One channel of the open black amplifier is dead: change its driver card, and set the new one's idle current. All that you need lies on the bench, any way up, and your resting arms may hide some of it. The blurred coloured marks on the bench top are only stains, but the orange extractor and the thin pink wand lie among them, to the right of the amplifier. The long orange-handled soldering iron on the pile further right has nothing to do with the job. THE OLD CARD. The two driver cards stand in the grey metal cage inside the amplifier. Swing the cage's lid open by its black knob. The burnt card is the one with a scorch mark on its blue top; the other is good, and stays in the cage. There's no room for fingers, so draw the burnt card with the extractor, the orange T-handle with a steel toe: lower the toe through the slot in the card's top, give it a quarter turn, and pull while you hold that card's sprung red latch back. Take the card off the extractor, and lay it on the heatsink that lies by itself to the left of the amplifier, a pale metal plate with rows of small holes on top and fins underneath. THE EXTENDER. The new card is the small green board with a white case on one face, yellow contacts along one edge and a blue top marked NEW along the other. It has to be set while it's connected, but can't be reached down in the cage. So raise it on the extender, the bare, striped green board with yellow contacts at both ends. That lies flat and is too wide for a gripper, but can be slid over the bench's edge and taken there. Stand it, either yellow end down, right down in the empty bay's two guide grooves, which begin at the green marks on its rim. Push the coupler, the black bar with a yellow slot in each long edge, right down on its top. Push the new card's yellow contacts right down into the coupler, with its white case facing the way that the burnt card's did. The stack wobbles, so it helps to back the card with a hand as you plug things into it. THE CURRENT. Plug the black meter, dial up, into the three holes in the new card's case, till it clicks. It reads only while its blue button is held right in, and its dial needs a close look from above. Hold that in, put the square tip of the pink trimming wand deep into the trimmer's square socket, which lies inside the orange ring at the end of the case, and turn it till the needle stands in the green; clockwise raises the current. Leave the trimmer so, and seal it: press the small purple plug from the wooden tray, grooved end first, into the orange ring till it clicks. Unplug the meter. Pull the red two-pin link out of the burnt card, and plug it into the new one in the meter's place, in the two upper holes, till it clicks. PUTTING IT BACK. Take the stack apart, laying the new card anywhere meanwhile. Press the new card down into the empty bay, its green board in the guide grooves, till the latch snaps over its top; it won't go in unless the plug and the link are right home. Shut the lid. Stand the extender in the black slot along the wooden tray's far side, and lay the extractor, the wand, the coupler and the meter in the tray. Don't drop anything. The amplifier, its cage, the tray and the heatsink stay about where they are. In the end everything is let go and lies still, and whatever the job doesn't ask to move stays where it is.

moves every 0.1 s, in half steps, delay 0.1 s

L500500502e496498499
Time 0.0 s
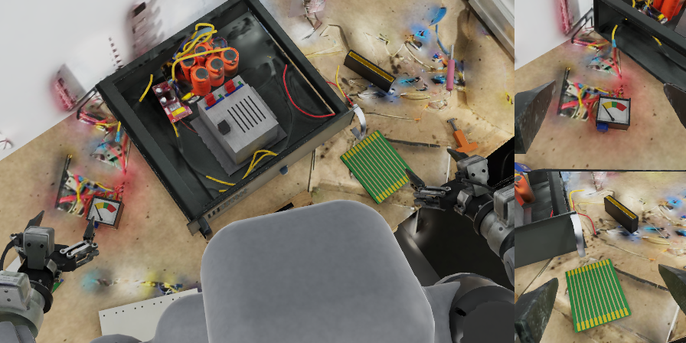C574 R572780341462559571589503545089e617711201 L412776314508556582599501489088e444739171

L501498504502504502500e484494498
L506496512502508502500e466488498
L509496516502512502500e447482498
L510494521503516505500e432476501
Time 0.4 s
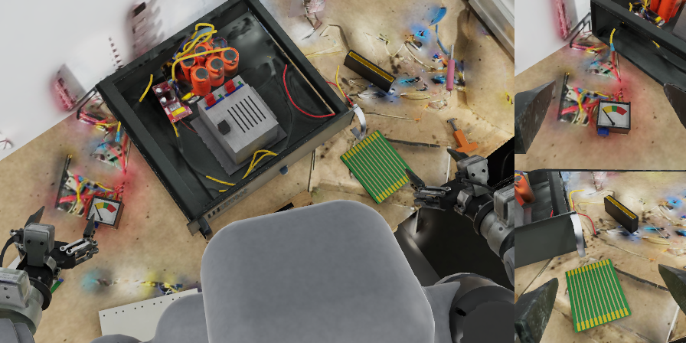C574 R572780341462559571589503545089e617711201 L413774316511555583599502486088e439737170

L513494523503518507500e419468504
L516496528501520506500e406460510
L524496532501522504500e395452520
L527496535503524505500e389444528
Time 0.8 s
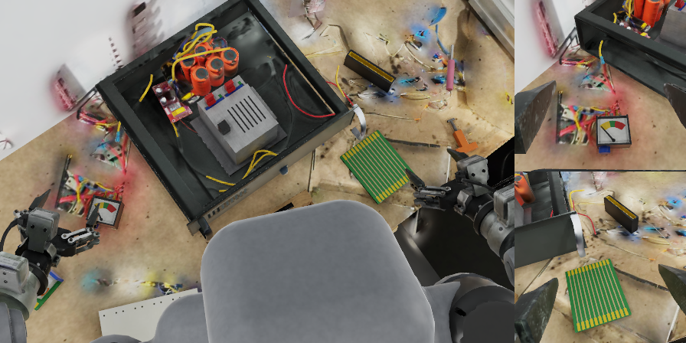C574 R572780341462559571589503545089e617711201 L416772322520553582596507473088e422730172

L533498534501526504500e385438540
L537500535500528502500e383432554
L541502536500528502500e385426566
L543508536498526502500e390420580
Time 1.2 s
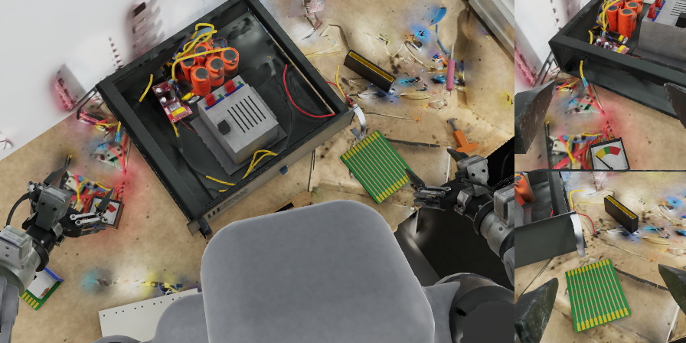C574 R572780341462559571589503545089e617711201 L423769330534552579589510455088e399717182

L549510536498524500500e397416594
L552512534496524499500e409416607
L554520533494524499500e420418619
L556522535494522499500e432420630
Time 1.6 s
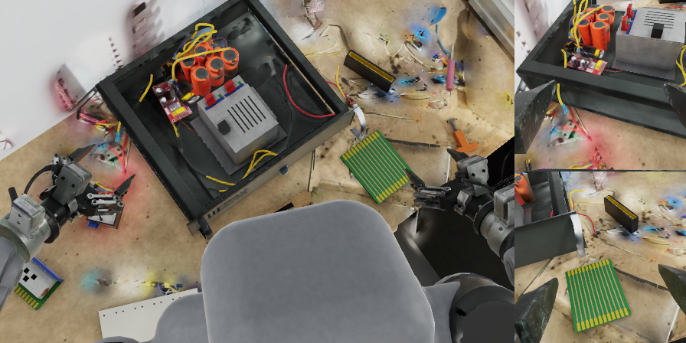C574 R572780341462559571589503545089e617711201 L434770338548552571579509440088e379701202

L557526531492518500500e449422638
L557526529492516500500e464426642
L563526530494516499500e478436645
L555532529494514501500e492440644
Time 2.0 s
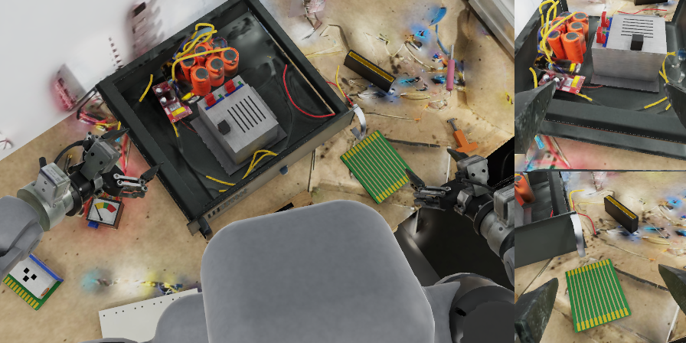C574 R572780341462559571589503545089e617711201 L447773345557553562571505430088e369686230

L556534527494514501500e505450641
L554536522493512503500e517458633
L552536522493510503500e526464623
L551532518493508503500e532470612
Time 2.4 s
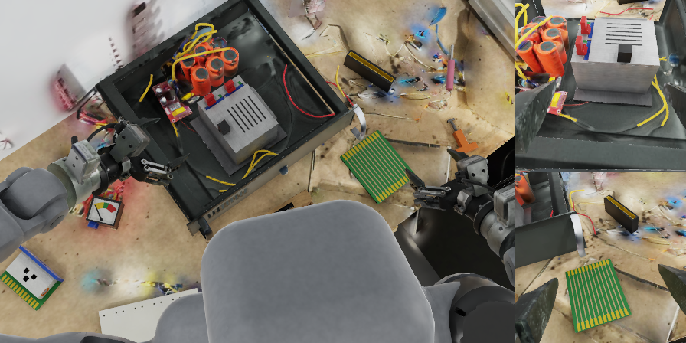C574 R572780341462559571589503545089e617711201 L459778351563556555564503424088e370675257

L544532516495506503500e535476600
L540528513496506501500e536482586
L535526510496504501500e533488571
L526522510498504502500e529492556
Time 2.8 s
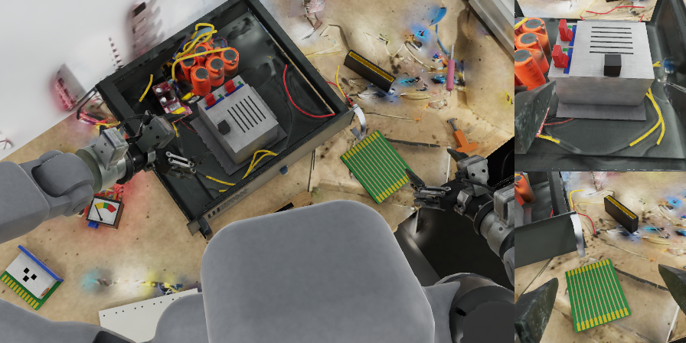C574 R572780341462559571589503545089e617711201 L469783355565558550561500421088e377671277

L520516504e522494540
L507512504e513496523
L502508500e506498510
L498506500
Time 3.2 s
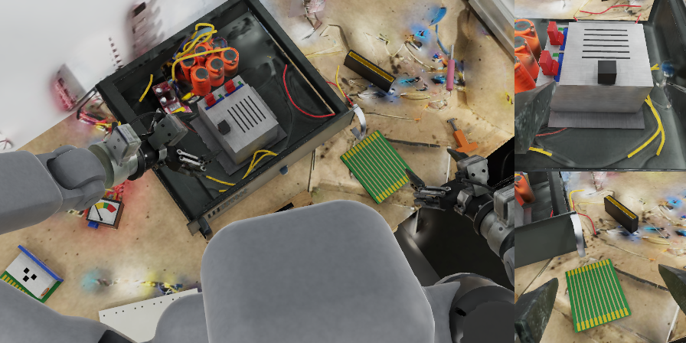C574 R572780341462559571589503545089e617711201 L473785356565558548559500420088e381669284

L498504500
hold
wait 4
L508510508500500502460
L517520514500502502460
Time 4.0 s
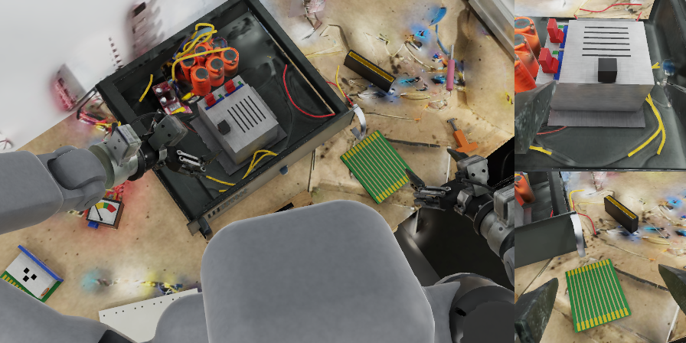C574 R572780341462559571589503545089e617711201 L473786356565559549560500420084e382670285

L521520515500502500460
L512512511500500498475
L510508508500500500487
L512506511502500500494
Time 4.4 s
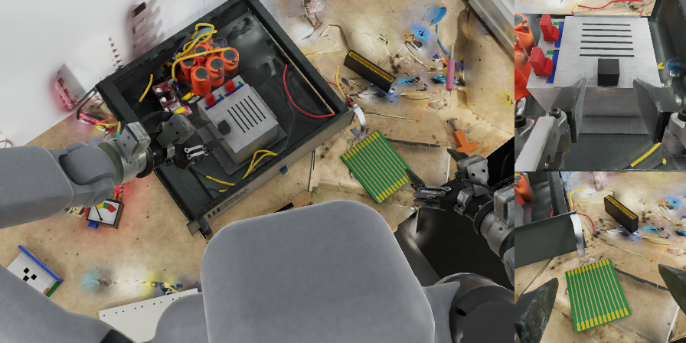C574 R572780341462559571589503545089e617711201 L476790358565559548559500419039e384672290

L514506509
L511506507
L511504507
L510504508
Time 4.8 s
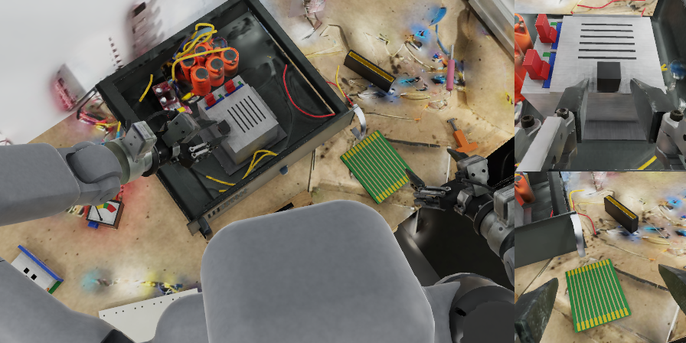C574 R572780341462559571589503545089e617711201 L478792359565559548559501420036e385674292

L510504508
L506502508
L503498505
hold
